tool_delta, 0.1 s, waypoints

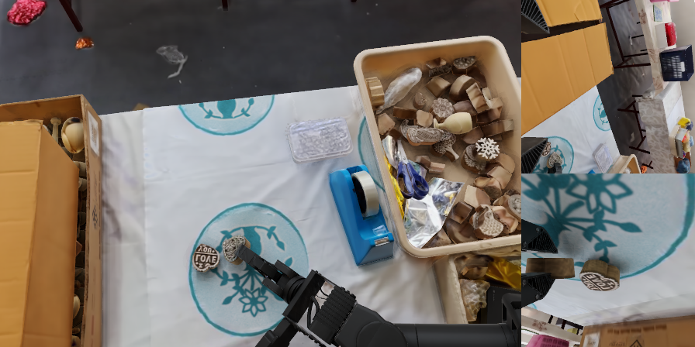R -37 906 159, -62 58 52, -53 -80 27, 23. L -424 498 30, 27 57 77, 94 0 -33, 108. Camera 949, 0 94 35, 100 0 0

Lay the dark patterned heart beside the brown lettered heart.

R500500500500500500519
